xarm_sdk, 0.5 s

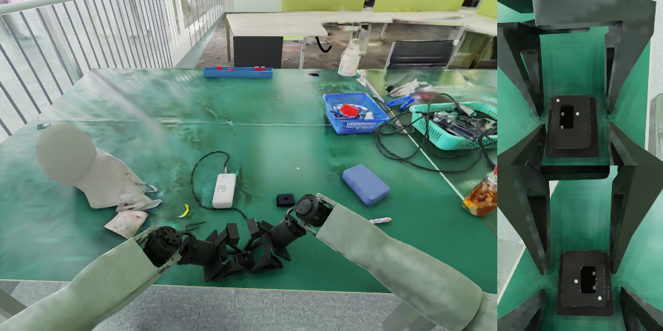R 498 50 13, -22 71 -66, 97 25 -6, 62. L 487 83 23, 17 -77 -62, -98 -22 0, 51. Base. Camera 155 61 624, 77 0 -64, -1 -100 0
right.set_servo_cartesian([498.0, 50.1, 13.0, -175.2, -48.1, 100.8])
right.set_gripper_position(588)
left.set_servo_cartesian([487.5, 82.7, 23.5, 179.7, -52.0, -77.3])
left.set_gripper_position(478)
base.move(0.0, 0.0, 0.0)

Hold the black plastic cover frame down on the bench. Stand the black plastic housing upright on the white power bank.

right.set_servo_cartesian([496.5, 51.2, 11.7, -175.4, -48.4, 101.1])
right.set_gripper_position(207)
left.set_servo_cartesian([488.3, 82.0, 22.5, 179.7, -52.0, -77.3])
left.set_gripper_position(98)
base.move(-0.3, -0.2, 0.0)
